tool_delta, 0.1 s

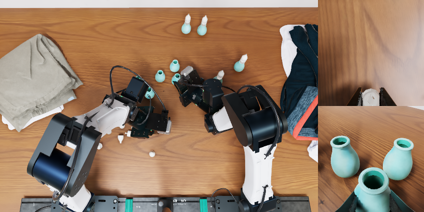R 74 882 406, -61 36 71, 76 2 65, 26. L -3 879 222, 52 85 -10, -18 -1 -98, 19. Camera 908, 1 94 33, 100 -1 0

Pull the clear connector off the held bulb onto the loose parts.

R496503503498499501490 L500500500500500500487
